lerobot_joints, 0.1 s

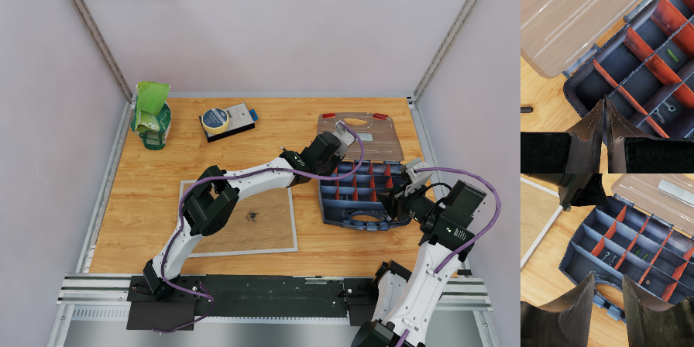R joints -36 38 43 -51 -57 -41, 208 -291 225, 79 47 -40, 51 -86 1, 29. L joints -55 131 105 -11 -6 -5, 362 -191 108, 54 -60 -59, -73 -68 2, 2. Camera -155 14 969, 49 2 -87, 1 -100 -2
{"right_j1.pos": -35.6, "right_j2.pos": 37.6, "right_j3.pos": 43.0, "right_j4.pos": -50.9, "right_j5.pos": -57.3, "right_j6.pos": -41.0, "right_grip.pos": 33, "left_j1.pos": -55.5, "left_j2.pos": 131.1, "left_j3.pos": 105.1, "left_j4.pos": -10.6, "left_j5.pos": -6.1, "left_j6.pos": -5.4, "left_grip.pos": 2}

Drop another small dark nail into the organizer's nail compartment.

{"right_j1.pos": -35.6, "right_j2.pos": 37.6, "right_j3.pos": 43.0, "right_j4.pos": -50.9, "right_j5.pos": -57.3, "right_j6.pos": -41.0, "right_grip.pos": 34, "left_j1.pos": -55.6, "left_j2.pos": 135.4, "left_j3.pos": 111.5, "left_j4.pos": -2.7, "left_j5.pos": -2.5, "left_j6.pos": -0.7, "left_grip.pos": 0}
